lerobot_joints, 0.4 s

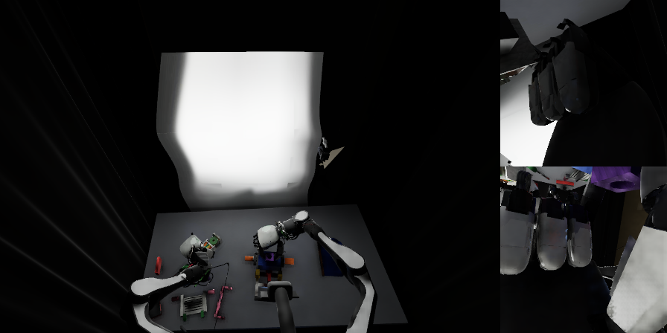R joints -22 -90 110 -97 73 25, 418 -35 130, -63 7 -77, -11 -99 -1, 33, tips 30 105 76, 33 45 81, 25 75 10, 40 75 -2, 55 74 -17. L joints 41 -61 62 -98 -64 97, 494 269 77, 60 -59 -54, 69 73 -3, 55, tips 33 -115 72, 34 -33 75, 16 -73 11, 31 -72 -4, 44 -72 -18. Camera -56 55 1193, 70 -2 -71, -4 -100 -2
{"right_j1.pos": -22.3, "right_j2.pos": -89.6, "right_j3.pos": 109.7, "right_j4.pos": -96.7, "right_j5.pos": 72.9, "right_j6.pos": 24.8, "right_grip.pos": 35, "right_thumb_x.pos": 30.2, "right_thumb_y.pos": 105.2, "right_thumb_z.pos": 75.5, "right_index_x.pos": 32.8, "right_index_y.pos": 44.8, "right_index_z.pos": 80.9, "right_middle_x.pos": 24.8, "right_middle_y.pos": 74.8, "right_middle_z.pos": 9.9, "right_ring_x.pos": 40.1, "right_ring_y.pos": 74.7, "right_ring_z.pos": -1.6, "right_little_x.pos": 55.1, "right_little_y.pos": 74.2, "right_little_z.pos": -17.5, "left_j1.pos": 41.4, "left_j2.pos": -61.3, "left_j3.pos": 62.2, "left_j4.pos": -98.4, "left_j5.pos": -63.8, "left_j6.pos": 97.3, "left_grip.pos": 58, "left_thumb_x.pos": 32.5, "left_thumb_y.pos": -114.6, "left_thumb_z.pos": 72.0, "left_index_x.pos": 33.9, "left_index_y.pos": -33.4, "left_index_z.pos": 75.3, "left_middle_x.pos": 16.2, "left_middle_y.pos": -72.7, "left_middle_z.pos": 10.9, "left_ring_x.pos": 30.5, "left_ring_y.pos": -72.4, "left_ring_z.pos": -3.5, "left_little_x.pos": 43.9, "left_little_y.pos": -71.9, "left_little_z.pos": -17.8}

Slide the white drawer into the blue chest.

{"right_j1.pos": -22.3, "right_j2.pos": -89.6, "right_j3.pos": 109.7, "right_j4.pos": -96.7, "right_j5.pos": 72.9, "right_j6.pos": 24.8, "right_grip.pos": 0, "right_thumb_x.pos": 30.3, "right_thumb_y.pos": 105.2, "right_thumb_z.pos": 75.4, "right_index_x.pos": 32.8, "right_index_y.pos": 44.9, "right_index_z.pos": 80.9, "right_middle_x.pos": 24.8, "right_middle_y.pos": 74.8, "right_middle_z.pos": 9.9, "right_ring_x.pos": 40.1, "right_ring_y.pos": 74.7, "right_ring_z.pos": -1.6, "right_little_x.pos": 55.1, "right_little_y.pos": 74.2, "right_little_z.pos": -17.5, "left_j1.pos": 42.8, "left_j2.pos": -56.5, "left_j3.pos": 56.6, "left_j4.pos": -85.9, "left_j5.pos": -51.8, "left_j6.pos": 96.3, "left_grip.pos": 12, "left_thumb_x.pos": 32.5, "left_thumb_y.pos": -114.5, "left_thumb_z.pos": 72.0, "left_index_x.pos": 33.9, "left_index_y.pos": -33.5, "left_index_z.pos": 75.3, "left_middle_x.pos": 16.2, "left_middle_y.pos": -72.7, "left_middle_z.pos": 10.9, "left_ring_x.pos": 30.5, "left_ring_y.pos": -72.4, "left_ring_z.pos": -3.5, "left_little_x.pos": 44.0, "left_little_y.pos": -71.9, "left_little_z.pos": -17.7}
